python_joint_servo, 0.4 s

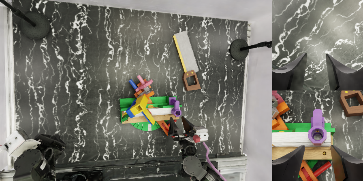R joints 48 75 35 5 40 24, 297 -117 109, 89 4 -45, 5 -100 0, 50. L joints 12 64 52 -49 -14 -29, 238 378 131, 41 33 -85, 69 -73 5, 35. Camera 458 179 723, -6 -18 -98, 2 -98 18
right.servo_j([0.831, 1.316, 0.618, 0.082, 0.691, 0.423])
right.gripper.move(0.050)
left.servo_j([0.206, 1.124, 0.913, -0.853, -0.246, -0.500])
left.gripper.move(0.035)

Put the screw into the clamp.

left.servo_j([0.318, 0.979, 0.762, -0.857, -0.392, -0.616])
left.gripper.move(0.036)
